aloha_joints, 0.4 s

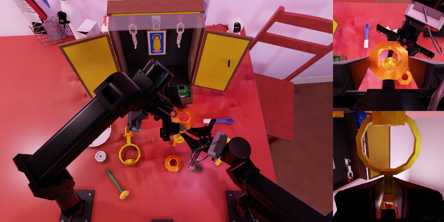R joints 29 60 14 46 -31 0, 231 -70 206, 48 88 -1, -88 48 1, 14. L joints -48 105 121 -73 25 -146, 237 -63 300, 1 -64 -76, -100 -2 0, 66. Camera -5 -4 861, 43 -2 -90, 0 -100 2
[-0.837, 1.841, 2.109, -1.275, 0.441, -2.550, 0.75, 0.498, 1.056, 0.249, 0.800, -0.548, -0.002, 0.16]

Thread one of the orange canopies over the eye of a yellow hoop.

[-0.845, 1.835, 2.058, -1.250, 0.433, -2.554, 0.28, 0.498, 1.055, 0.249, 0.801, -0.549, -0.004, 0.00]
